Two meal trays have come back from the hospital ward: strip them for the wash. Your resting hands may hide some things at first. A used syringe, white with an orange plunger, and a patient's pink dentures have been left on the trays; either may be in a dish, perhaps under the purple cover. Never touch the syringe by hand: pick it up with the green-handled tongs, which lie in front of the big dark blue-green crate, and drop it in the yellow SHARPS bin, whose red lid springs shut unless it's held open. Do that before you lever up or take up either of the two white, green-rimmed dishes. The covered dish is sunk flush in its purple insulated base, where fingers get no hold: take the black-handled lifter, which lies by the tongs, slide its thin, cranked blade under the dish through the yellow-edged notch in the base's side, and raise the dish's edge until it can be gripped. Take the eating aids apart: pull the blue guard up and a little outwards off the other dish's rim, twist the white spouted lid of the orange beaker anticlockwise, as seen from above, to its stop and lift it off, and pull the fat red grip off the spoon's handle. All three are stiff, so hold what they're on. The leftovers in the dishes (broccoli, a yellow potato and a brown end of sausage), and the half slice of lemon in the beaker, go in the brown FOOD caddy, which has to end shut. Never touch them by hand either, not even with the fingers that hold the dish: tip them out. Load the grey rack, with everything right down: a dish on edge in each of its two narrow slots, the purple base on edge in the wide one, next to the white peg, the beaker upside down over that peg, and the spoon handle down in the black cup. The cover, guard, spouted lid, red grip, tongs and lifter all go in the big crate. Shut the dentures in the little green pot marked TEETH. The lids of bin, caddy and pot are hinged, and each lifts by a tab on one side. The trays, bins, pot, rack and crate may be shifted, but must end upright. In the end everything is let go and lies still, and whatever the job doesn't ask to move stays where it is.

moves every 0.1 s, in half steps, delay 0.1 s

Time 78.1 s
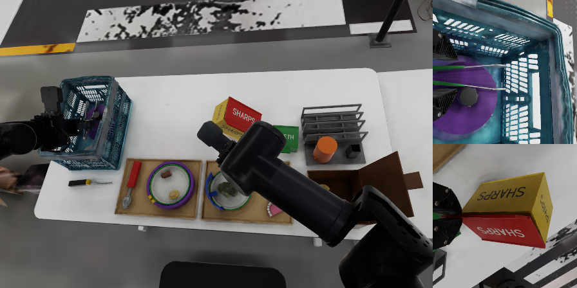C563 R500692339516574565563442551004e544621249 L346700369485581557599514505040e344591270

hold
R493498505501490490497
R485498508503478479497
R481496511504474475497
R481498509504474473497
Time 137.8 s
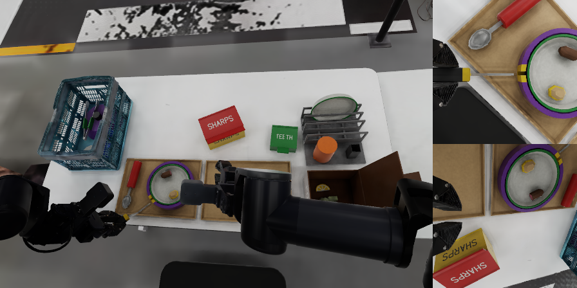C563 R474686310467577555518448584015e562603248 L393705278515598513564500423020e327584251

R474504488492500503500 L510510515
R446508474484500504500 L512510514
R451504481488498504500 L509506509
R451504483488500504500 L507502509
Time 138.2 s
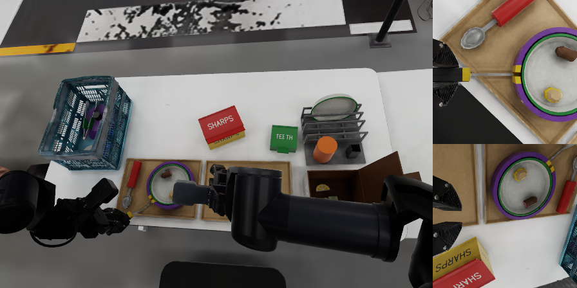C563 R466687307465580549519455587015e558606251 L395707280516598511565498424020e329585254

R446508478484500504500 L510500511
R449502483491500505500 L509500509
R455504484490500503500 L510500511
R444508476484500504500 L514500512
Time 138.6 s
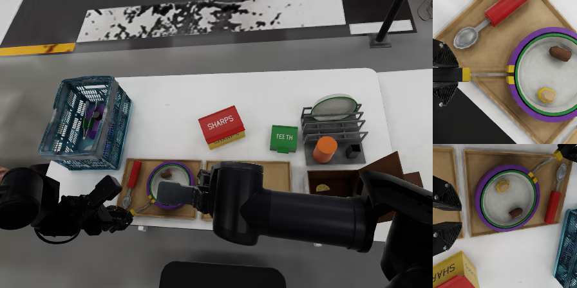C563 R458689303465584542520463591015e552610254 L397707282516598511565498424020e331586256

R451504483489500506500 L512500510
R455504482488500504500 L512500512
R446510474484500504500 L514500514
R451502481489500506500 L512500512
